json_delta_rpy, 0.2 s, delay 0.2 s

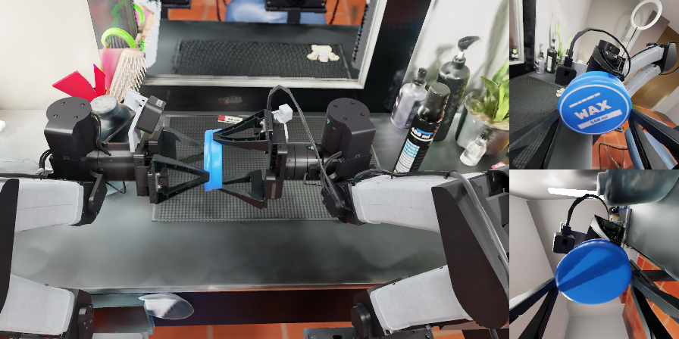R 202 5 225, 1 100 0, -1 0 -100, 98. L 206 39 218, 0 -100 0, -92 0 39, 92. Camera -253 4 699, 68 -7 -73, -5 -100 5

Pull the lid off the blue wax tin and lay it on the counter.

{"left": {"grip": 0.52}}
